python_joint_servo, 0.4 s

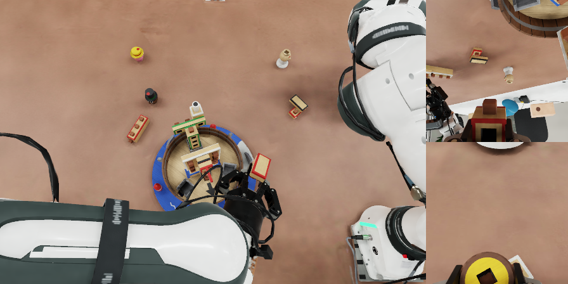R joints 56 61 -67 -110 40 83 142, 389 -548 74, -72 2 -70, -1 100 3, 52. L joints -87 5 -10 -122 72 121 68, 113 -91 313, 78 -33 -54, 45 89 9, 32. Camera 0 1 849, 32 1 -95, 1 -100 0
right.servo_j([0.976, 1.061, -1.162, -1.919, 0.691, 1.443, 2.485])
right.gripper.move(0.052)
left.servo_j([-1.524, 0.093, -0.171, -2.136, 1.263, 2.118, 1.194])
left.gripper.move(0.032)

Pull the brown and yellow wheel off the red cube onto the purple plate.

right.servo_j([1.008, 1.108, -1.146, -1.917, 0.689, 1.477, 2.510])
right.gripper.move(0.012)
left.gripper.move(0.000)
